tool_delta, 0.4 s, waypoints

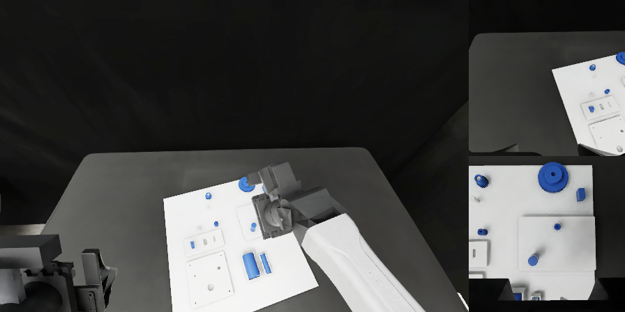R 100 531 178, -11 92 37, 96 0 29, 28. L -254 414 56, -2 65 76, 100 0 3, 74. Camera 642, 1 77 63, 100 -1 0

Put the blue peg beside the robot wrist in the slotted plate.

R600551559505535492501 L500500500500500500499
